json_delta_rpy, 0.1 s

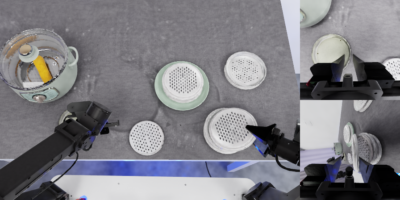R 199 -290 119, 56 74 -38, -22 -30 -93, 50. L 254 201 39, 45 8 -89, 13 -99 -3, 25. Camera -1 -3 884, 37 2 -93, 0 -100 -2

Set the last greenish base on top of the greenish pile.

{"right": {"position": {"x": 0.4, "y": 0.8, "z": -1.4}, "rotation": {"roll": -2.5, "pitch": 2.1, "yaw": -0.1}, "grip": 0.68}, "left": {"position": {"x": 1.5, "y": 1.4, "z": -7.2}, "grip": 0.27}}
